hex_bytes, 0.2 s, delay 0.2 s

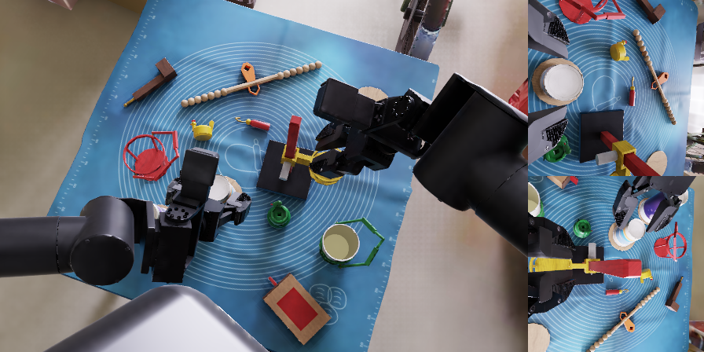R 96 779 264, -46 88 13, 26 0 97, 16. L -88 865 224, 15 82 55, 96 0 -27, 69. Camera 941, 0 96 28, 100 0 0

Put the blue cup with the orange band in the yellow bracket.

800800800800800800CC48097FF7FB80581580DDBB
